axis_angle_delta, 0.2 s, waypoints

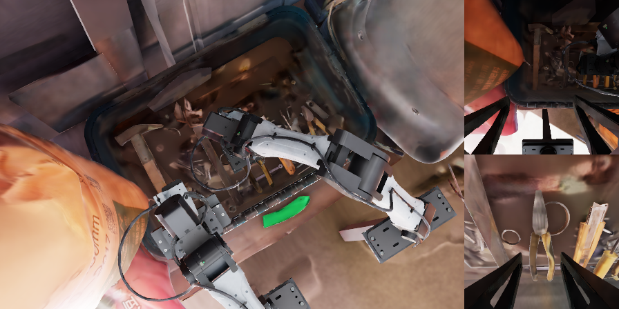R 337 27 755, -2 0 -100, -5 -100 0, 60. L 268 222 961, 40 0 -91, 0 -100 0, 97. Camera 164 174 2222, 13 -8 -99, -52 -85 0

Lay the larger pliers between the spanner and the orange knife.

right position: -1.2 -1.8 9.0; rotation: 0.02 -0.99 0.17 3.2; gripper: 6.1
left position: 0.0 0.0 0.0; rotation: 0.06 -1.00 -0.03 0.1; gripper: 9.8
